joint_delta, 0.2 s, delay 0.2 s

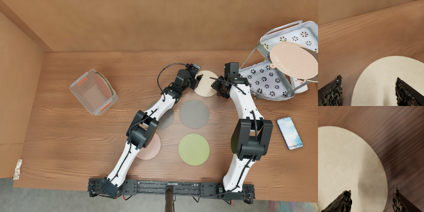R joints -3 130 100 -43 -4 41, 509 -263 39, 32 5 -95, -63 -74 -26, 42. L joints -32 157 120 11 10 -5, 590 -152 45, 65 -63 -42, -63 -76 16, 54. Camera 152 -10 945, 27 7 -96, 3 -100 -6

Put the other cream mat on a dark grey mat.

R498511487514495500499 L500512488507499500499
